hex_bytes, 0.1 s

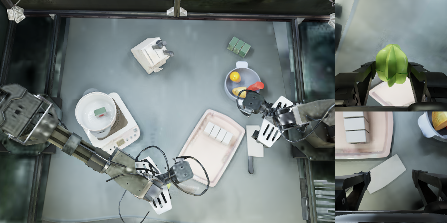R 292 978 246, -19 98 11, 53 0 84, 63. L -18 990 74, 18 98 9, -41 0 91, 47. Camera 1064, 1 96 29, 100 -1 0

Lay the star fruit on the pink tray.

8037FB7FC80080080000074381C82381380186177A
